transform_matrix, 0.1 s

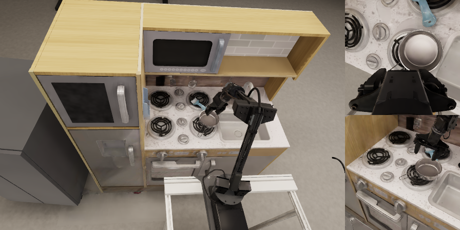R 346 -27 197, 1 29 -96, 28 -92 -27, 49. Camera -194 257 940, 58 -11 -81, -9 -99 8
matrix: 0.961 0.276 0.009 0.346 0.262 -0.921 0.288 -0.027 0.088 -0.275 -0.958 0.197; gripper: 0.049

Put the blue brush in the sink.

matrix: 0.840 0.522 0.149 0.399 0.475 -0.840 0.263 -0.019 0.262 -0.150 -0.953 0.163; gripper: 0.040
